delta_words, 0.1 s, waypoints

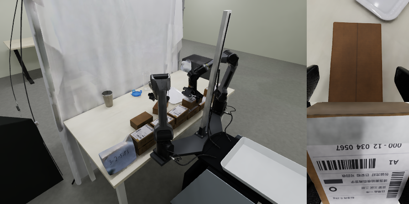R 295 686 1048, 16 97 17, -69 -1 73, 78. L 52 716 1071, 19 87 46, 93 0 -37, 98. Camera 815, 0 56 83, 100 0 0

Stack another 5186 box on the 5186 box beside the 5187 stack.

R left 5 down 18 near 6 tipaway 0 close 11 L right 9 down 34 away 18 tipaway 0 open 2
